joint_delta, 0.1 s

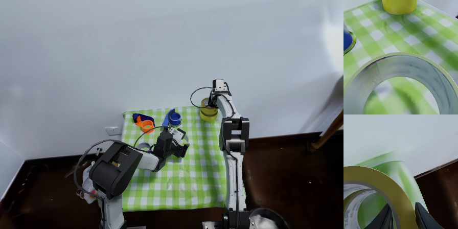R joints -5 145 133 -39 10 12, 635 -306 102, 60 -23 -77, -35 -94 0, 22. L joints -34 109 47 34 5 4, 397 -62 78, 68 -56 -47, -64 -77 -1, 83. Camera -121 -11 829, 69 -1 -72, -6 -100 -4

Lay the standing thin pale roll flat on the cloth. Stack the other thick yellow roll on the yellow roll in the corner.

R500500500500500500490 L498534488544498500490
